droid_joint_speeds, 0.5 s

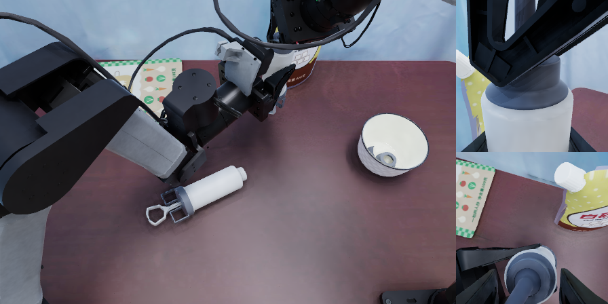R joints 33 101 98 -55 1 15, 377 -70 223, 46 28 -85, 33 -93 -12, 46. L joints -43 122 51 76 7 -1, 380 -69 160, 64 -76 10, -77 -64 0, 43. Camera -27 47 584, 49 -5 -87, -5 -100 3

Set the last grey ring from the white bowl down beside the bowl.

[-0.04, -0.28, -0.25, -0.17, 0.01, 0.34, 0.59, 0.03, -0.11, -0.03, -0.22, -0.03, -0.04, 0.68]
